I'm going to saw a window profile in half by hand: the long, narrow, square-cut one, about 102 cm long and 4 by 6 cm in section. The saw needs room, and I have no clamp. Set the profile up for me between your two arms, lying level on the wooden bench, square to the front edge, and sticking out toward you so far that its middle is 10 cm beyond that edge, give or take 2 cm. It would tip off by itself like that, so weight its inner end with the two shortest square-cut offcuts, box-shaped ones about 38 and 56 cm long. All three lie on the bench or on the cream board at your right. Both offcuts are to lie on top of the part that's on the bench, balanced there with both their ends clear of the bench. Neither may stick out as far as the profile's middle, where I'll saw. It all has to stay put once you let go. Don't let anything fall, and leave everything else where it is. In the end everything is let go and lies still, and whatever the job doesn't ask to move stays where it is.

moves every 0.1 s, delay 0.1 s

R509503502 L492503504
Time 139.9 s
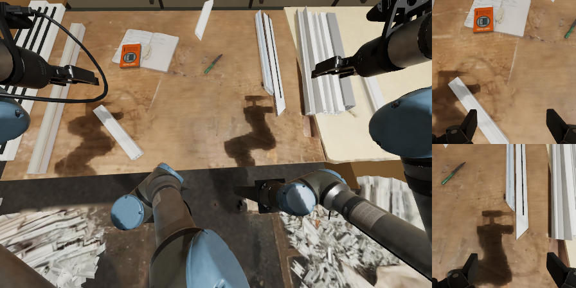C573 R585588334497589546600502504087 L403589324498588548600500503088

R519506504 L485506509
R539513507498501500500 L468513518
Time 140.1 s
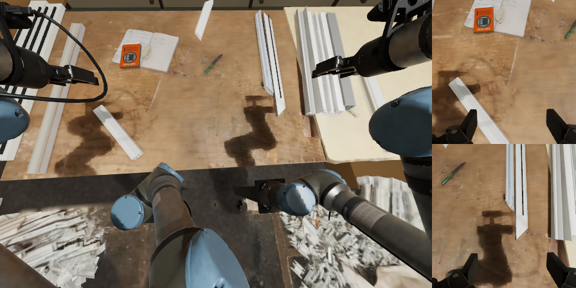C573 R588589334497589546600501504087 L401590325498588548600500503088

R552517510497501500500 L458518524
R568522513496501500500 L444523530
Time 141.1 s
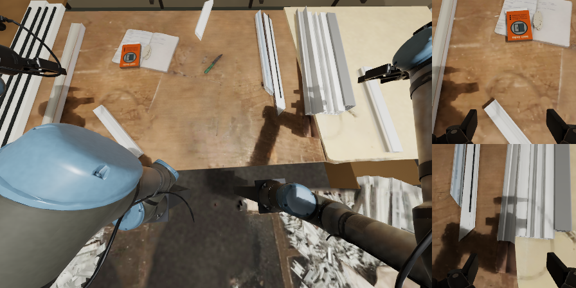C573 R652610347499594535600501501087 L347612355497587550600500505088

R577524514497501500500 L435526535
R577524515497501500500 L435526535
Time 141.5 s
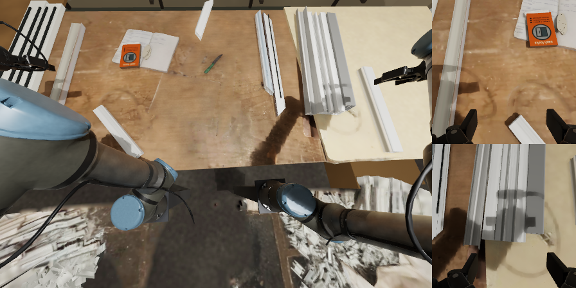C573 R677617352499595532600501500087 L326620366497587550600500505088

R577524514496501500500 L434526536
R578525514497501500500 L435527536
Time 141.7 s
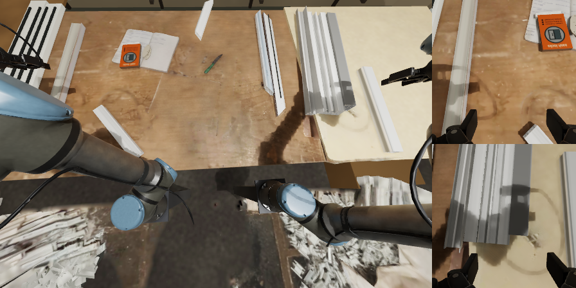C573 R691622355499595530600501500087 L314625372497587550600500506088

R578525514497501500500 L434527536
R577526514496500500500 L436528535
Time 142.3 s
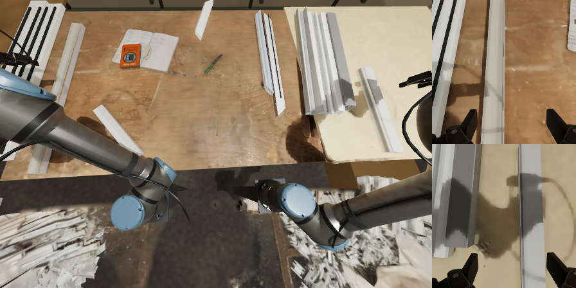C573 R732637363500597524600500499087 L279641391496586551600500507088

R537545506498501500500 L472545515
R516537502 L489536506
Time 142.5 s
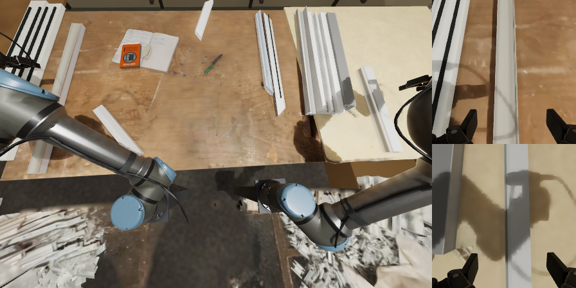C573 R741645365500597522600500498087 L272649395496586551600500507088

R508527501 L494526503
R501514499 L500513500
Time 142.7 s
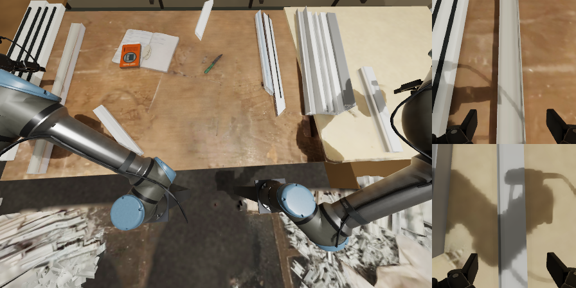C573 R744652366500598521600500498087 L270656396496586551600500507088

R501507499 L500507500
R501502499
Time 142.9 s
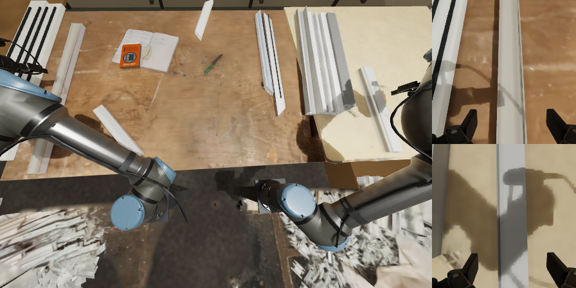C573 R744653366500598522600500498087 L270658396496586551600500507088

R501502499
hold
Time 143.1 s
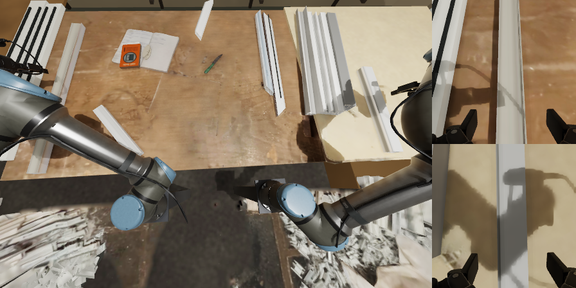C573 R744654365500598521600500498087 L270658396496586551600500507088

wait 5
R501508499495499500500 L500510500498500499500
R501517499490499500500 L500519500495500499500
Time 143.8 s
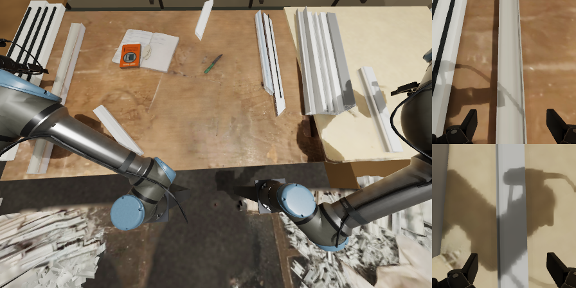C573 R744654365500598520600500498087 L270659396497586551600500507088

R501534499485499500500 L500536500492500499500
R501545500484500500500 L501545501491501500500
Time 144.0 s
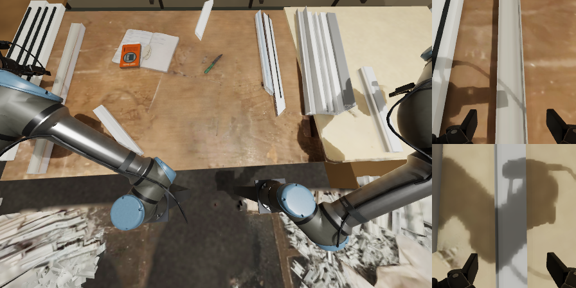C573 R745658365500599514600500499087 L270663396497588548600499507088

R501548499488500500500 L501548501493501500500
R500543500493500500500 L501543501496500500500
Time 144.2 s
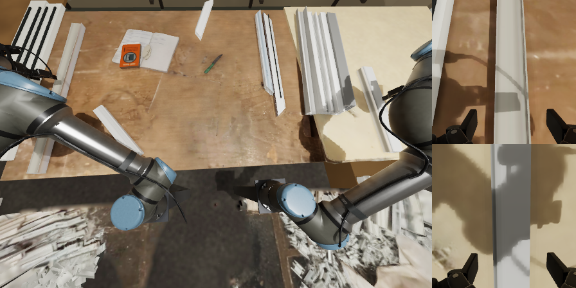C573 R745667364500600504600500499087 L270672396498590543600499507088

R499535500 L500534501
R499531501 L501530500
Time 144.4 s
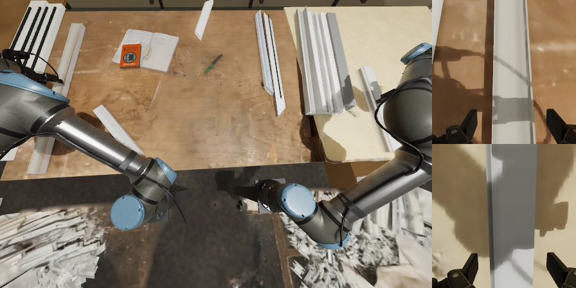C573 R745675364500600500600500498087 L270681396498591541600499507088

R498522501 L501521500
R498516501 L501516500
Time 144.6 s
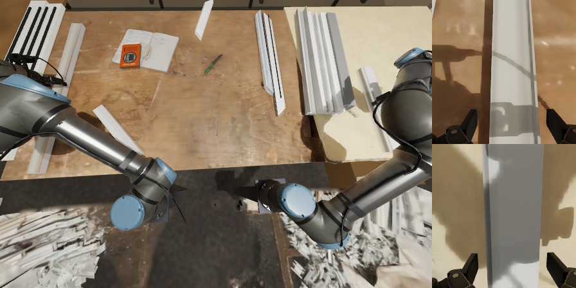C573 R745680364500600500600500498087 L270685396498591541600499507088

R498508501500500500460 L500507501499500500460
R499504501500500500460 L500503501499500500460
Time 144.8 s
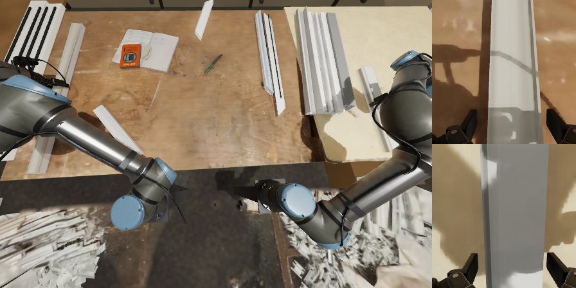C573 R745682364500600500600500498086 L270687396498591541600499507086

R499501501500500501460 L500500501500500500460
R499500501500500501460 L500500500500500500460
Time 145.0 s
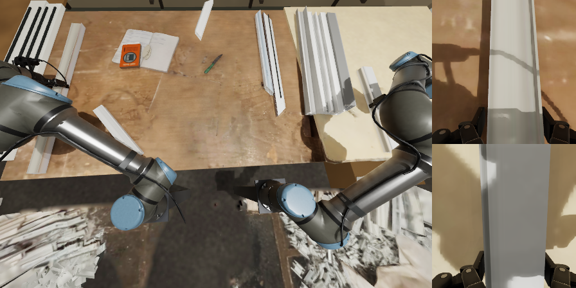C573 R745682364500600500600500498063 L271687397498591540600499507058

R499500501500500500460 L500500500500500500460
R499501500500500500460 L501498498500500500460
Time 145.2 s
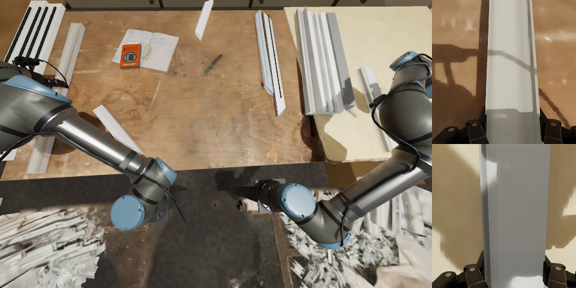C573 R745682364500600500600500498063 L271687396498591541600499507058

R499500500500500500460 L500497499500500500460
L501497499
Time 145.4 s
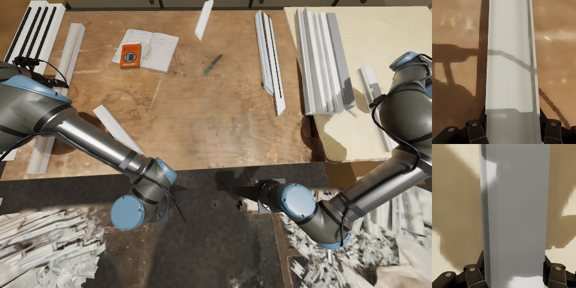C573 R745682364500600500600500498063 L271687396498591541600499507058

L500497500
L500497500
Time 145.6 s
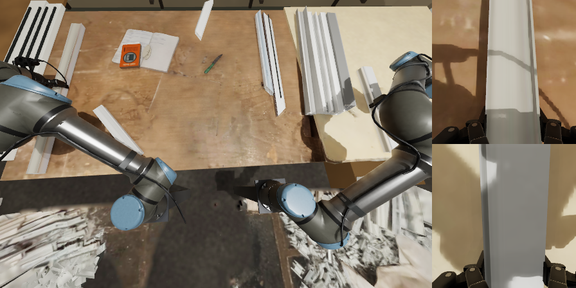C573 R745682364500600500600500498063 L271687396498591541600499507058

L500497500
R499493500 L500489500
R499487500 L500481500
R500472501 L499464500
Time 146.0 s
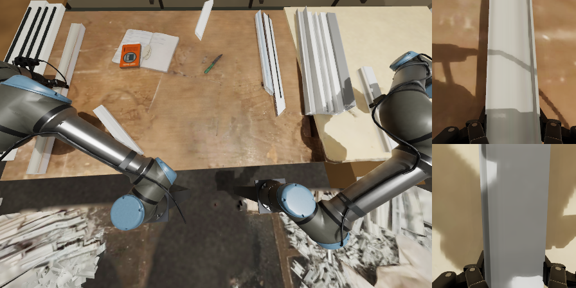C573 R745682364499600499600501498063 L271686396499591540600499507058

R501459502 L497451501
R501445502 L497443501
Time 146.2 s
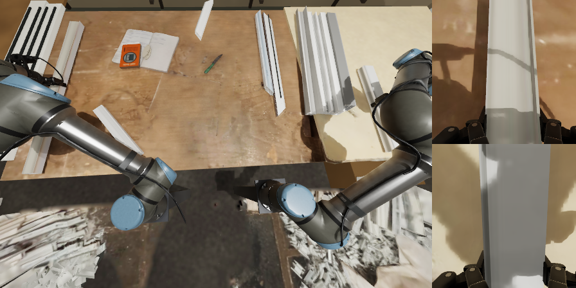C573 R745677364499600499600501498063 L271681396499592540600498507058

R501439501 L498442502
R501440502 L499453501
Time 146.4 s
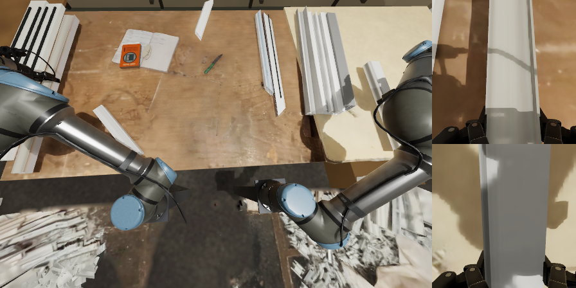C573 R745668364499600499600501498063 L271672396499592540600498507058

R501446501 L499464501
R500461501 L499481501
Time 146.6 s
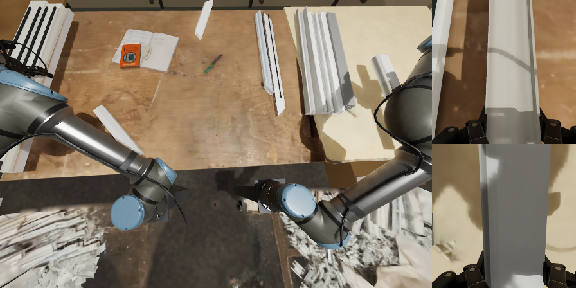C573 R745658364499600499600501498063 L271664396499592540600498507058

R500472501 L498488502
R500487501 L499493501
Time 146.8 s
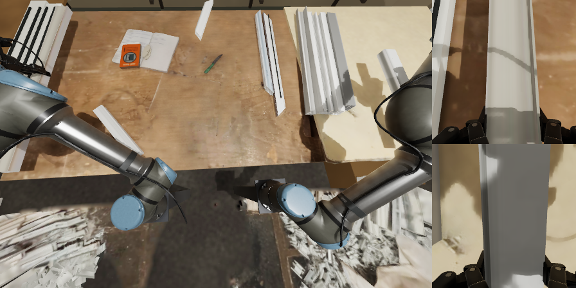C573 R745650364499600499600501498063 L271662396499591540600499507058

R501493501 L499494501
L499495501
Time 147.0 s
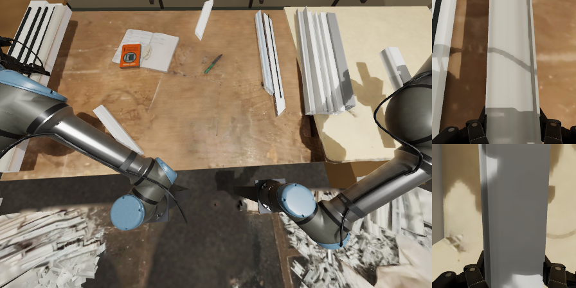C573 R745649364500600499600500498063 L271662396499591540600499507058

L499494501
L499494501
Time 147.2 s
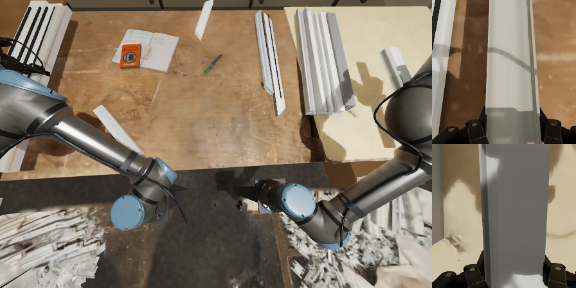C573 R745649364500600500600500498063 L271661396498591540600499507058

L499495501
L499495501
L499495501
R491500500500498500490 L509496500500499501490
R482500500500496500490 L518496499500497501490
R464499498500493500490 L539498496500494501490
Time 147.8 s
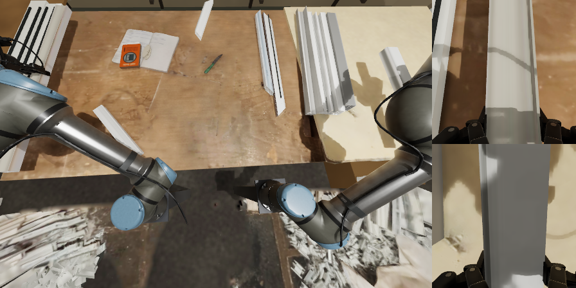C573 R742650364499600499600501500063 L274662396498592540600499508058

R454496498500490499490 L551497495501492501490
R444497497500488500490 L568498493501490501490
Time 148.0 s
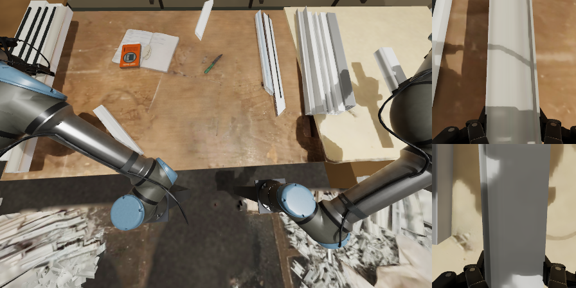C573 R735649364500600500600500506063 L283662395496592540599499513058

R443498498500488500490 L572498493500489501490
R441498497501488500490 L577498492500489501490
